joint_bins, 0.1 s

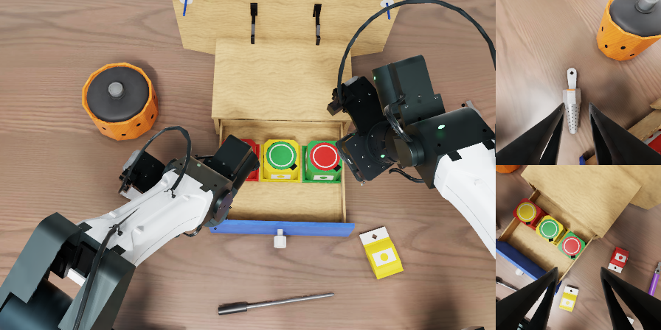R joints 20 86 66 -47 -6 -16, 325 -121 166, 35 23 -91, 59 -81 2, 58. L joints -34 96 49 -45 -39 -92, 270 200 76, 32 53 -78, 86 -52 0, 34. Camera 11 34 915, 35 2 -94, 1 -100 -2

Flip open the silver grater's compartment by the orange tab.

128 128 128 128 128 128 162 127 129 129 126 128 128 96
